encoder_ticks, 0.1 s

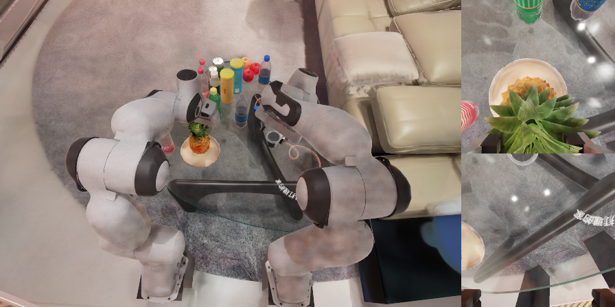R joints 19 -7 -15 -132 18 111 77, 437 -161 290, -25 29 -92, -59 -80 -10, 78. L joints -8 1 -4 -131 -2 134 51, 510 147 244, 1 -2 -100, -27 -96 2, 40. Camera -181 -21 1175, 51 2 -86, 4 -100 0
2268,1967,1879,545,2249,3308,2922,78,1962,2060,2006,554,2029,3568,2624,40

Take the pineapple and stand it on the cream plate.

2242,1875,1882,466,2174,3352,2966,78,1966,2117,2011,572,2052,3592,2611,0
